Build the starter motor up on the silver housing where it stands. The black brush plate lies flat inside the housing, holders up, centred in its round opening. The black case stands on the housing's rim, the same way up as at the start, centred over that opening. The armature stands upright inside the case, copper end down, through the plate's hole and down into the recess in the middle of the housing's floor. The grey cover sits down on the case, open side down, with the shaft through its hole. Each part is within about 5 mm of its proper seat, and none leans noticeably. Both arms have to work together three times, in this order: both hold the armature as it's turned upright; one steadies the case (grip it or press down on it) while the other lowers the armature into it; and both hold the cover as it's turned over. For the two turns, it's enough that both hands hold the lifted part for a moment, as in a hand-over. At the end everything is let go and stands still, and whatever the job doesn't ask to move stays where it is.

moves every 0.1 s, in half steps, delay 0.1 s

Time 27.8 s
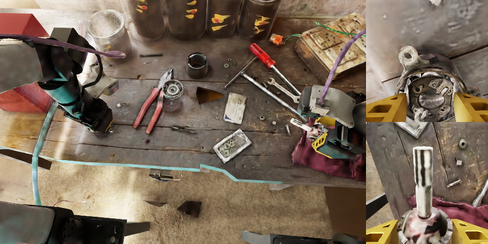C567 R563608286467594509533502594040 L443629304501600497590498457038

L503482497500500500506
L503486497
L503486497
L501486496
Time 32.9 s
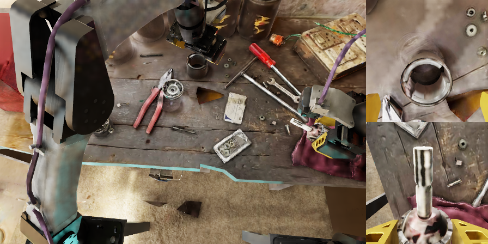C567 R563608286467594509533502594040 L508618348514597518584498445081

L501506502
L501512502
L499526502
L498540501
L498548501
L500548506
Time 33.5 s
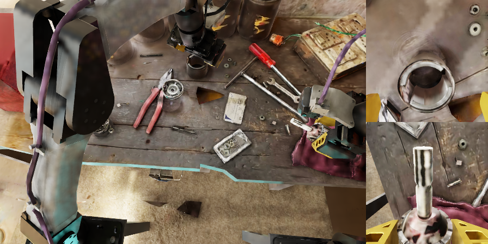C567 R563608286467594509533502594040 L508622347513598518584498445081

L500544506
L502538509
L500526506
L502518507
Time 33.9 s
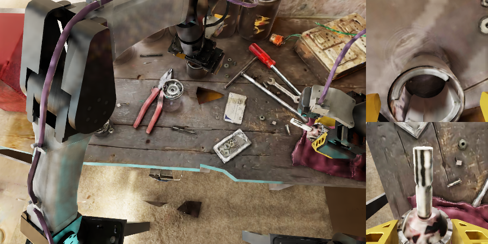C567 R563608286467594509533502594040 L508628347513598518584498445081

L498510506
L499506504
L498506501
L496506501
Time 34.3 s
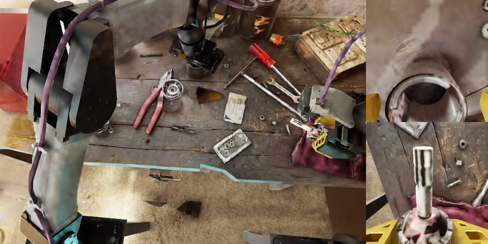C567 R563608286467594509533502594040 L508629348514597519584498445081

L496506499
L496508499
L496506499
L494506498
L496506499
L496508499
L496508499
L496506499
L496506499
L496506499
L496506499
L494506498
L496506499
L496506499
L496506499
L496506499
L496506499
L496506499
L496506499
L496506499
L496506499
L496506499
L496504499
L496504501
hold
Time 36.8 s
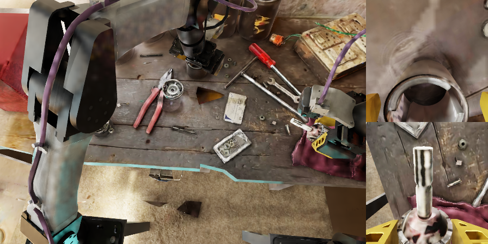C567 R563608286467594509533502594040 L508630348514597519584498445081

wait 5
L500498500500502500493
L500498500500502500493
L500500500500502500486
L500500500500500500486
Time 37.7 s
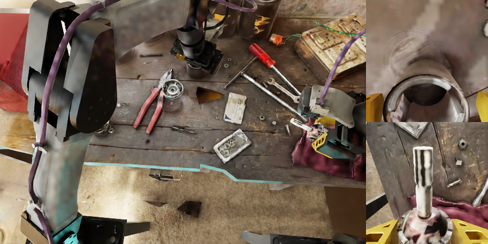C567 R563608286467594509533502594040 L508630348514597518584498445072

L500500500500500500486
L500500500500502500486
L500498500500502500486
L500498500500502500493
